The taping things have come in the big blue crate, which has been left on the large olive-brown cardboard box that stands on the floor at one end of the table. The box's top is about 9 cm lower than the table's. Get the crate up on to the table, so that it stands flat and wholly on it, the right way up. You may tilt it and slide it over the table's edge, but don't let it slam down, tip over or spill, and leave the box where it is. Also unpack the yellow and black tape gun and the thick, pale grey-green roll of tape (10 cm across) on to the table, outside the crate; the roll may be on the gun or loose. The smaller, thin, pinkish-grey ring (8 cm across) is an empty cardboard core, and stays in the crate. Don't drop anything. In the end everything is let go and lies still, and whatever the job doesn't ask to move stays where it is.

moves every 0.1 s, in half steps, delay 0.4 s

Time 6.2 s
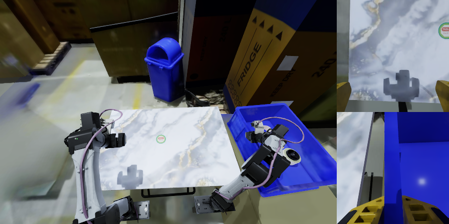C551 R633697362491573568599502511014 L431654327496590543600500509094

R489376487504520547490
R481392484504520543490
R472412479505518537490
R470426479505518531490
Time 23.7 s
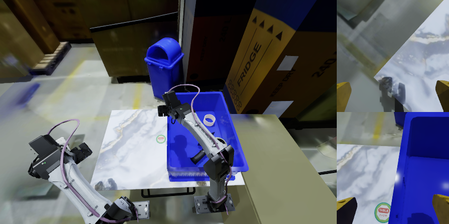C551 R502657382481572567598507521085 L392655306462586534568501573094

R610552414463476446500 L492500499
R598550413464482450500 L492500499
R611556408461476448500 L492500499
R605554411462480450500 L494500499
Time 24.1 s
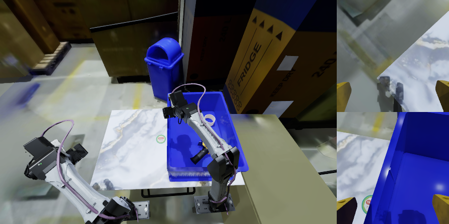C551 R508660381479575563595500530085 L388656304460586532563500577094

R627562403457474446500 L496500500
R611554408460478450500
R597550407460482452500
R606554399456474450500
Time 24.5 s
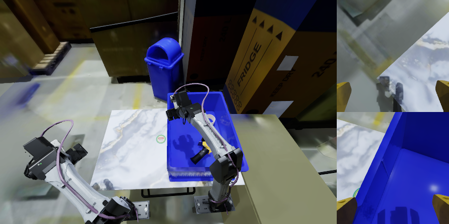C551 R513662379478577560592495539085 L388656304460586532563500578094

R600550401458478452500
R618558392452470449500
R606552395456478454500
R592548396458482458500
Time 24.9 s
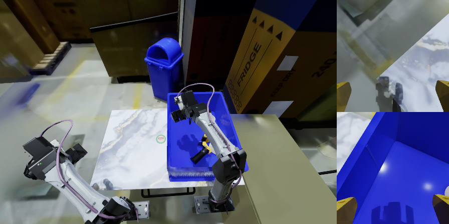C551 R520664378479580556587489547085 L387656304460586532562500578094

R574542398459486462500
R591548390456476458500
R590546392456478458500
R611556384450470451500
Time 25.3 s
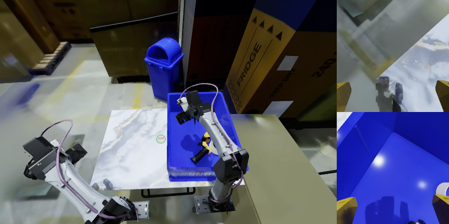C551 R527667377481583552583485553085 L387656304460586532562500578094

R599548389454476456500
R585544389456480460500
R568538390457486466500
R587542382451476461500
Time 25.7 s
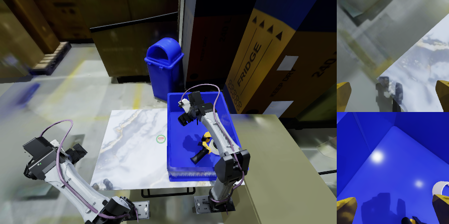C551 R530668376481585549578482560085 L387656304460586532562500578094

R587542384451478461500
R581540385453482464500
R594548378450474459500
R584546379449476463500
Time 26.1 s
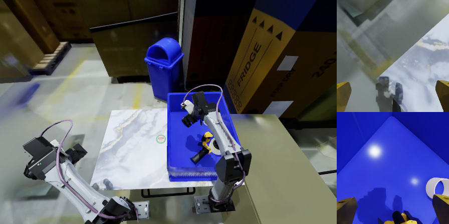C551 R535671375484587547574479564085 L387656304460586532562500578094

R577540381451480465500
R563532385455486470500
R580540377449476465500
R580540377449478465500
